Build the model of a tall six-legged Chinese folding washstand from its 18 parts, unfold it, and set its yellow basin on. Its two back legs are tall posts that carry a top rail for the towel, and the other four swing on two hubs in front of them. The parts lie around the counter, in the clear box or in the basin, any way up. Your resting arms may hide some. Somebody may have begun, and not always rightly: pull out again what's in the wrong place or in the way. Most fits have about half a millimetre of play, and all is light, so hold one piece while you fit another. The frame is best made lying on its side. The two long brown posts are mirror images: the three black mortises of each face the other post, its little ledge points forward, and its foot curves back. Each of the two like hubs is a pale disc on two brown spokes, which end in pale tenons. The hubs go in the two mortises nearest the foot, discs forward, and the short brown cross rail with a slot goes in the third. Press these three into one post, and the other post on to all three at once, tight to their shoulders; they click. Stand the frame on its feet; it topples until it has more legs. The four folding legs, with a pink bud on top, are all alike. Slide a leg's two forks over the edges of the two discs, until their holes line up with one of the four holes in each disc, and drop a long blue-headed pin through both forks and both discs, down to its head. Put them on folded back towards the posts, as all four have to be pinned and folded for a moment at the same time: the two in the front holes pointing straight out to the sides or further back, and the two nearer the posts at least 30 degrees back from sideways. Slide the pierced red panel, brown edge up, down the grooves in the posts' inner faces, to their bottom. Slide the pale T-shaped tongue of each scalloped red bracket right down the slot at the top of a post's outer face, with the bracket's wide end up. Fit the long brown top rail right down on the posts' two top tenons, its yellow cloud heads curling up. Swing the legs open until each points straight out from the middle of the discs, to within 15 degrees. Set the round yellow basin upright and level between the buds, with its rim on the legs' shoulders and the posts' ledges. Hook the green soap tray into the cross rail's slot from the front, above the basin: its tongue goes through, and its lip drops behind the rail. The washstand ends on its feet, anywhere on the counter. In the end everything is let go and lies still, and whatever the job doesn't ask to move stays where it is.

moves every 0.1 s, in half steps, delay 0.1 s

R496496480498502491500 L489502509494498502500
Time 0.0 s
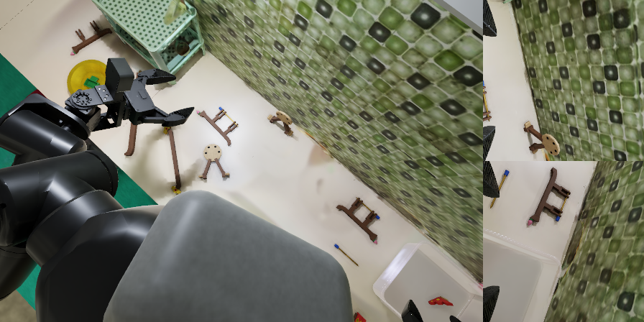C581 R609661188522582553593498464093e529641128 L468660320571556543551500414093e384625220

R492492460494504484500 L477504517487496506500
R487490432490510477500e402490487 L456502535481494511500e470520594
R483486417489512469500e373484493 L440502547473494515500e465514625
R477486412488510471500 L411504553471492522500
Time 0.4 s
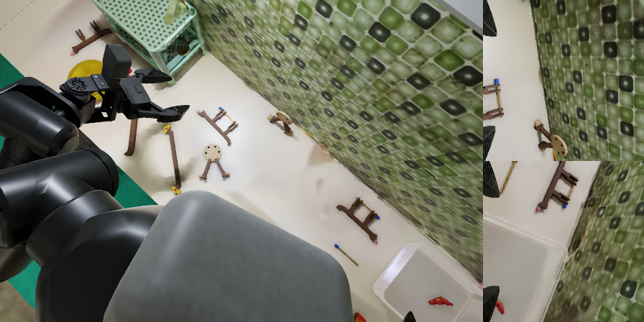C581 R608659179536580549591483461093e516640127 L462662322567565535554490416093e381627231

R479488415489510472500 L400500552470492523500
R485490428492510478500 L385500541467492526500
R485494436493510482500 L376502533467494529500e436386597
R482496436490508485500e414308403 L366496528475494532500
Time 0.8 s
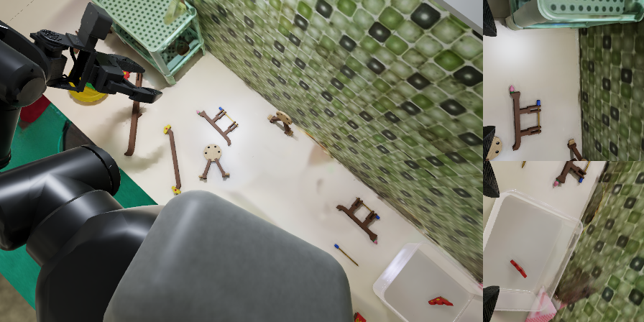C581 R606656165554573542582464457093e492631127 L442664329554582519560479422093e374621255

R477500430488508489500e435296424 L361488525483492536500
R486502425486510502500 L368468521497492537500
R494502423485512510500 L372454523510494536500e472388479
R517488427487518519500 L371450524516494537500e479394463
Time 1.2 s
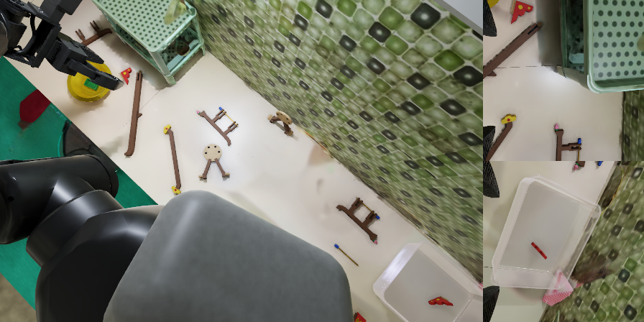C581 R604655153561572533577456454093e483601113 L416660334532594514567488427093e365598261

R526488422488522532500e600462438 L365454521514492538500
R538476425485522534500e640456429 L375466518510492536500
R540478415480526538500 L386476514506492532500
R542478427482526534500 L413486512502492524500e501442492
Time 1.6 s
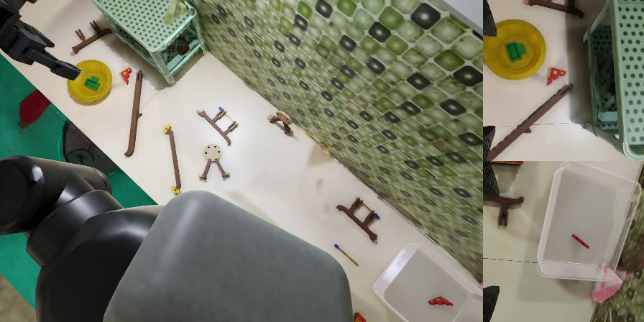C581 R607654136545588516577470444093e501594103 L391652339507597524571513430093e362582255

R540480433482524531500 L431490509502492517500e503450497
R529488448486520523500 L464494504501496510500
R523490462489514515500 L484496500
R507496481495506510500
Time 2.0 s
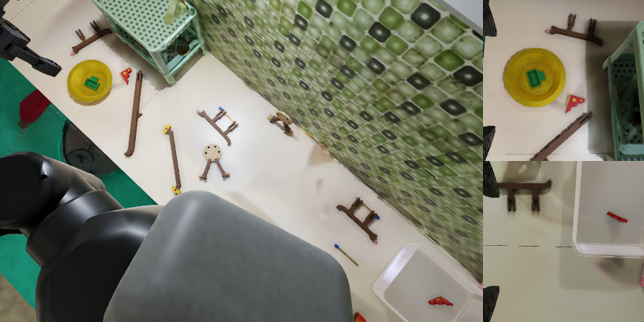C581 R614651124528596500572478435093e526586098 L380651340496597525572521433093e363574254

R503498495 Le502486499
Le502486499
L494498500
L496498501
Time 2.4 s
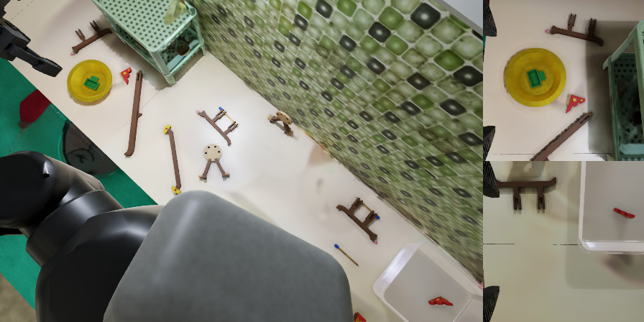C581 R615650122526597498572479434093e529584099 L380651340496597525571521433093e363573254

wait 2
R490494501506502495500 L515500487497500497500
R480486504511502488500 L530500474495502494500
R465474509520500480500 L559498455491506487500
R458464515524500476500 L577498439490506482500e501486480
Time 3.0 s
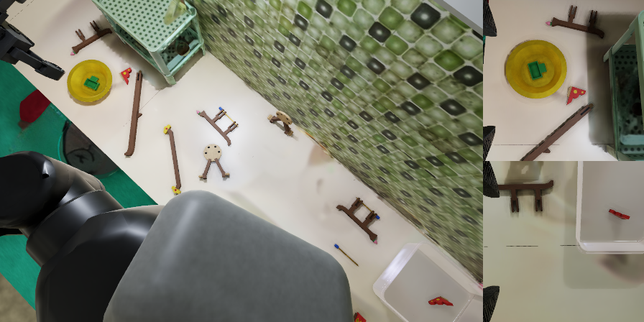C581 R612648123531595503571479433093e522586099 L384651336499598522572516432093e363573254

R453456516520502483500 L592496429489506481500e500488479
R460450527515500490500 L592496420486508481500
R473450533504498502500 L589496426487508479500
R482456534496498511500e546456486 L583496434490506482500
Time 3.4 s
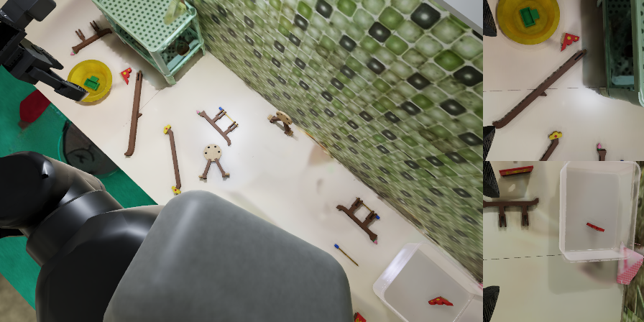C581 R603640127539591514569482430093e506590100 L403651320515598511569498428093e363572250

R483480551496492520500e572450485 L561496455494504487500e504478486
R475504551495492525500 L545498469496504490500e507454483
R461530565502488527500 L511502480
R449546573506488529500 L502502490
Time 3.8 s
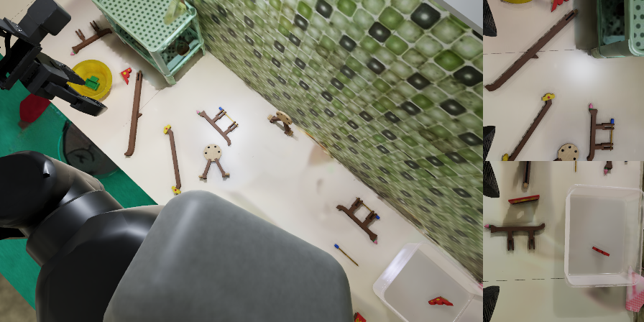C581 R597638138523596515574492433093e518583098 L415650312524597506567488427093e363570248

R441552569508492525500e530474501 Le508460493
R443548565511492519500 Le512448492
R452536549509494513500 L495500494
R464526541507496508500e500498500 L497500497
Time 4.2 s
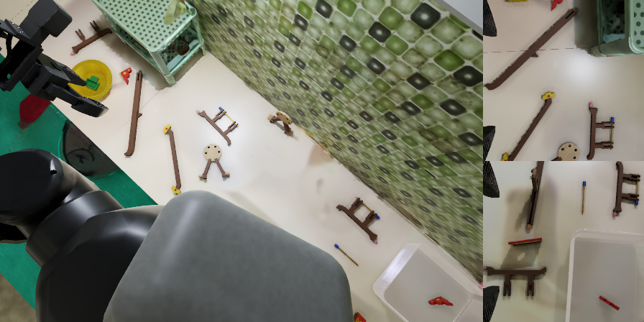C581 R586648151507597522578509438093e524579098 L415650311524597507567488427093e365564247

R483512520e497490500 Le506480498
R493506501 Le506480498
L496500495
hold
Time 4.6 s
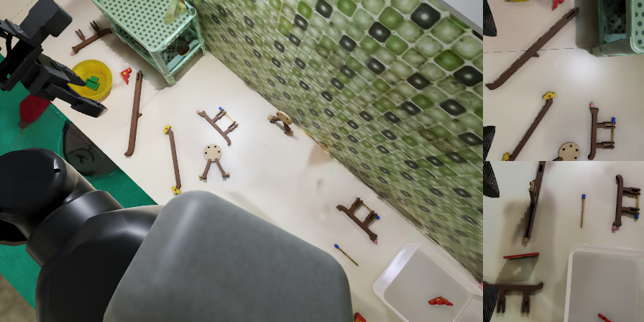C581 R583650155504597525578512439093e525579098 L415650311524597506567488427093e366561246

hold
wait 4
R489502515501500502500 L516502491497502500500
R478504527501498504500 L533504480496502498500
R467504550501494507500e521452503 L557508464493506498500
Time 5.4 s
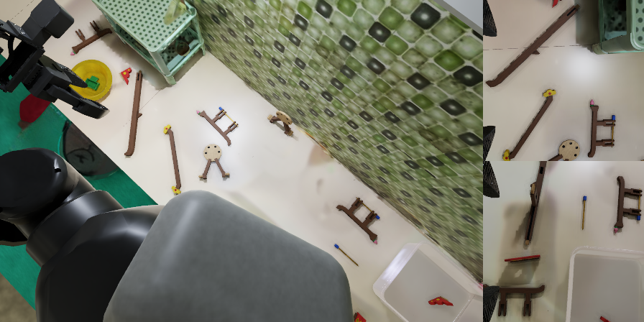C581 R581651157503597525578513439093e525578098 L417650310525597505567487427093e366560247

R456506565502494509500e523418509 L571508454490508498500e511464541
R436510573499494514500 L588510443487510498500e516456558
R424514584500492516500 L593512436486508499500
R420516590502490517500 L600514432485510497500
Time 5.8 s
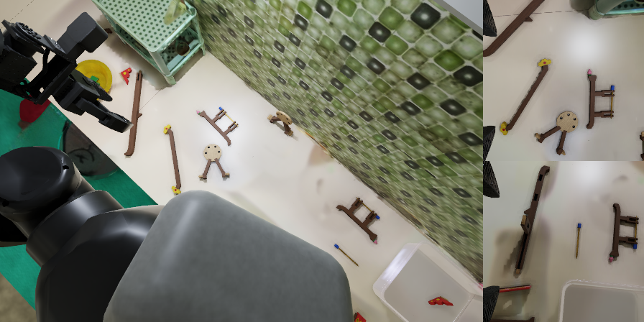C581 R571652172496596527579519442093e532567101 L433652300527596498564480425093e368554256

R419514593502490517500e583452532 L600514432485510497500
R426512585500490516500e588468535 L590514436485510497500
R431514573499490514500 L579512442487510498500
R449510557501492510500 L561508458490508498500
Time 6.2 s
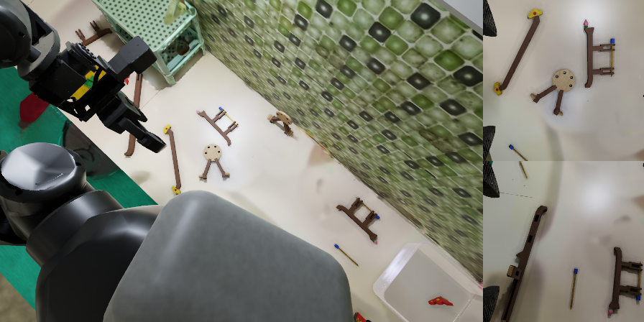C581 R557654191485595528580529447093e547559106 L452654288529595487559471425093e372551272

R458506544501494507500 L547506465492506497500
R480504523 L524504482
R491502508 L506502492
hold
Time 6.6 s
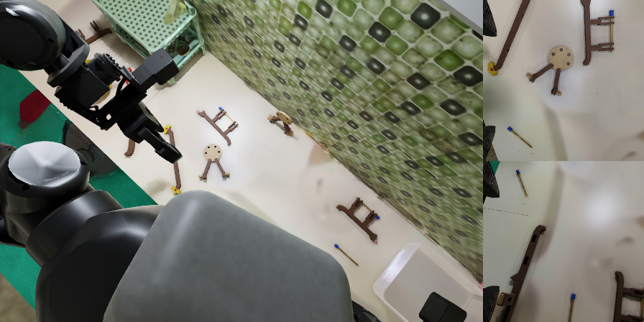C581 R550655198480594528580532449093e556561110 L460655282530594482557467424093e375553282

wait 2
R500514500503490497500
R499526498503480495500
R495542497505464490475
R493556495507454486475
